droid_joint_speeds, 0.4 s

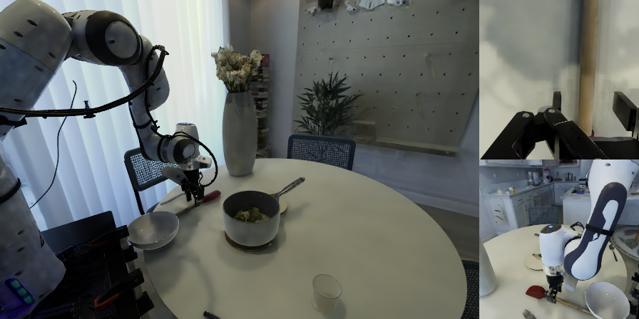R joints 15 42 8 -120 -14 160 23, 500 231 30, -3 0 -100, -19 98 0, 53. Camera 188 -584 584, 52 76 -39, 82 -57 -2

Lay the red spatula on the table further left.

[-0.01, 0.01, 0.01, 0.01, 0.00, 0.00, -0.01, 0.36]
